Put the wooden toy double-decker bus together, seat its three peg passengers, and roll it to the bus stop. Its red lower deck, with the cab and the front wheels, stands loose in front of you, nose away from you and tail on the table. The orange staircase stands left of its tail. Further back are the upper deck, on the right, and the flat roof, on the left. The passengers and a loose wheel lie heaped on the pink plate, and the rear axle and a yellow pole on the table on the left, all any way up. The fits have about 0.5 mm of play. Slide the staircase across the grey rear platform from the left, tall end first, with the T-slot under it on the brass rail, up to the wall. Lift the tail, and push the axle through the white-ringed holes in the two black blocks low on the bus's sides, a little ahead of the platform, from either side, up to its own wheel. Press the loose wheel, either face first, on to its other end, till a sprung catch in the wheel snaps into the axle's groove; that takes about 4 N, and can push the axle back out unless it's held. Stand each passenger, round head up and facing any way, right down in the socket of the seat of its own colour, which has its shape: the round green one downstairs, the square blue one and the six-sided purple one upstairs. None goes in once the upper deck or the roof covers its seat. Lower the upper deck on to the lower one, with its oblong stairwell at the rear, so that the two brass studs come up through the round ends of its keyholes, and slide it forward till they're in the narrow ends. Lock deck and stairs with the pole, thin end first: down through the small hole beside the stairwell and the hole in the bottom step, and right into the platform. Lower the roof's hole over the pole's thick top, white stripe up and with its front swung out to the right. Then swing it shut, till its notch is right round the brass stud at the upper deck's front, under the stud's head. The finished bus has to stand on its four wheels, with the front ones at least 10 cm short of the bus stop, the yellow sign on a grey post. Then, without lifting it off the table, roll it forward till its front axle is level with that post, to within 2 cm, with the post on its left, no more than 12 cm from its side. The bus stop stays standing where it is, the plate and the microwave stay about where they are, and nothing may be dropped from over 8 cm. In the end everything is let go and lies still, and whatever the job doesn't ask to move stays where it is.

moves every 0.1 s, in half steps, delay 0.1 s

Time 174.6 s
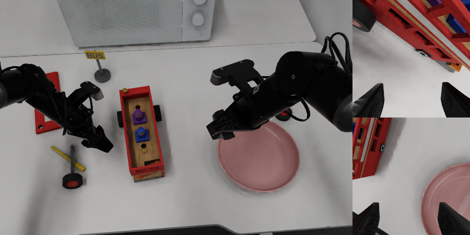C557 R529626325466592517583521552061 L458655331546588488563458434058

R519458467528476535500 L473504471492462534500
R513458475535480532500 L471502473496462534500
R509460478541482530500 L469500477498460534500
R507462484543486526500 L467498479503458532500
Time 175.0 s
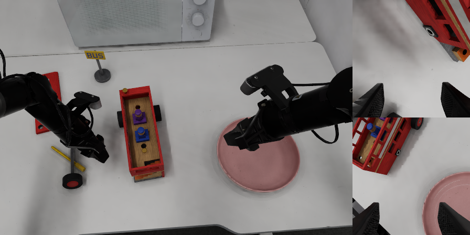C557 R533620320448582525572526564061 L455656324531594488580467450058

R506462490547488522500 L467498481505458532500
R508466496547492518500 L467496483509456530500
R510470498547496514500 L469494485513456529500
R510486500542500510500 L468492489517456525500
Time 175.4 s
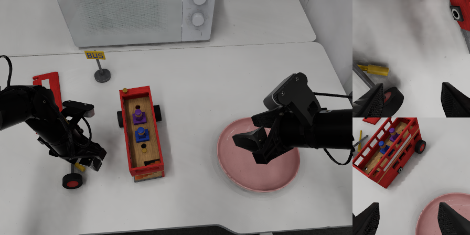C557 R536615319438567540566517573061 L450655318515599493594483470058

R510500502536502508500 L468490491519456523500
R506502504524502505500 L470488493523456519500
R504498506516502503500 L472488495525456517500
R502492506508504502500 L476488497530456511500
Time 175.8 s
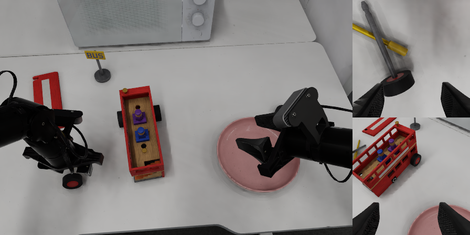C557 R537615319435558549564507576061 L445654313502600502600498493058

R502494504506504502500 L480488499532456507500
R502494504 L484492501534458504500
R502494502 L488496501534460500500
R500496502 L496508506526474497500
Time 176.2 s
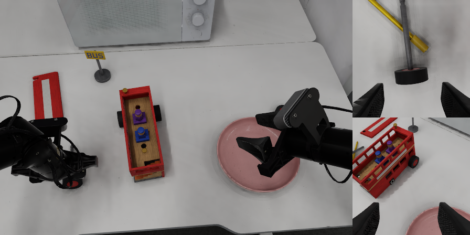C557 R537615319436557551565505576061 L441653310493599515598505517058

L502516510516488495500
L505518514510498496500
L507518512508500496500
L506520510506500498500
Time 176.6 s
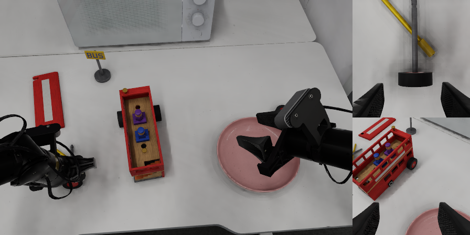C557 R537614319436556553566505575061 L440656310491597522597503526058

L506520508
L506520508
L506518508
L506514508
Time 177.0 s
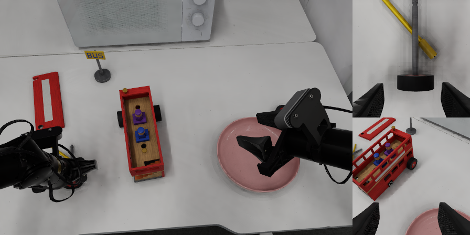C557 R537614319436556553566505575061 L440658310491597522596503526058

L508508508
L506504508
L506502508
L506502508
